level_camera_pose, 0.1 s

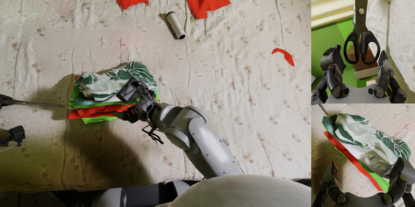R 34 723 235, -64 60 48, 59 -1 80, 121. L -373 789 224, 15 17 97, -21 97 -13, 81. Camera 854, 17 94 29, 98 -18 0
R509681309436560548559499580121 L407697306515517597479597487081

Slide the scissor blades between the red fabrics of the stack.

R509682308436561547559499581120 L408697306514517598478597487040
